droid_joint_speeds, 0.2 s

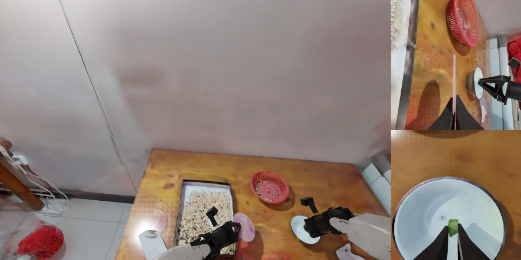R joints -27 -65 67 89 -78 -38 -11, 474 -413 49, 25 8 -97, 26 -97 -1, 10. L joints 19 30 -70 -91 104 -3 -6, 460 -115 106, 54 -74 -40, -2 -49 87, 2. Torso joints -146. Base. Camera 155 60 888, 74 -1 -67, -1 -100 1

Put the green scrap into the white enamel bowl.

[0.01, 0.05, 0.02, -0.08, 0.04, 0.04, 0.02, 0.97, 0.00, 0.00, 0.00, 0.00, 0.00, 0.00, 0.00, 1.00, 0.000, 0.000, 0.000, 0.00]
